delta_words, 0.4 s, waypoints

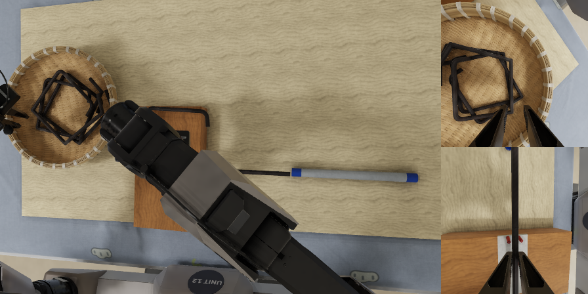R -214 628 -49, -8 98 -20, -3 -20 -98, 8. L -586 601 52, -11 99 -12, -65 -17 -74, 20. Camera 736, -22 98 -1, 98 22 0

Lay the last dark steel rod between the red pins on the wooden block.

R left 5 down 2 near 2 tipaway 0 close 8 L right 0 open 1
